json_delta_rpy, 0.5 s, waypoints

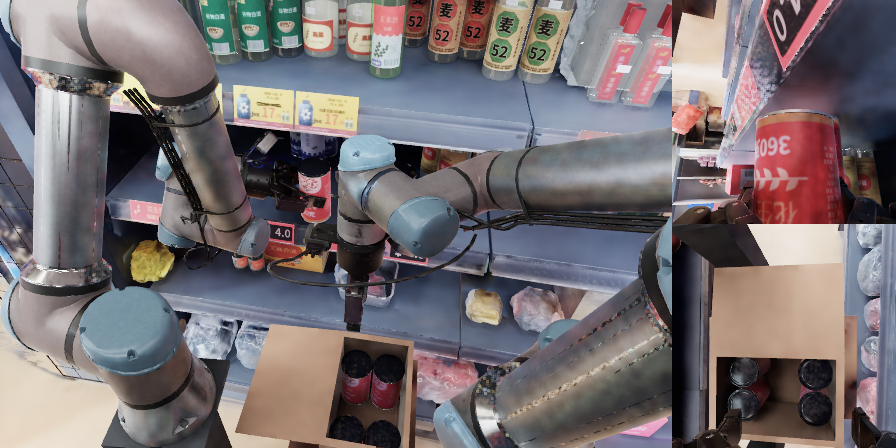R 153 -4 -271, -13 0 -99, 99 -9 -13, 87. L 409 87 -212, 21 -92 -34, 98 22 -1, 66. Camera -328 -6 373, 74 6 -67, 8 -100 0

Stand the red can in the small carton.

{"right": {"position": {"x": 77.1, "y": -0.2, "z": 144.0}, "rotation": {"roll": -0.5, "pitch": -6.9, "yaw": 0.2}}, "left": {"position": {"x": -117.6, "y": -62.8, "z": -1.3}, "rotation": {"roll": 0.3, "pitch": -0.1, "yaw": -10.2}, "grip": 0.30}}
